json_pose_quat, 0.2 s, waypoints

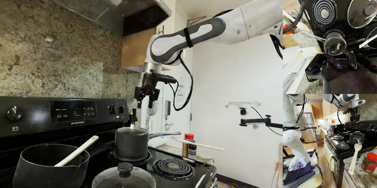R 658 -137 246, 21 -10 -97, 42 91 0, 68. Camera 349 513 295, 45 -89 2, -89 -45 5
{"arm": {"position": [0.658, -0.137, 0.246], "rotation": [0.112, 0.212, 0.970, -0.026], "gripper": 0.068}}

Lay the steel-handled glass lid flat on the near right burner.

{"arm": {"position": [0.674, -0.137, 0.250], "rotation": [0.118, 0.225, 0.967, -0.027]}}
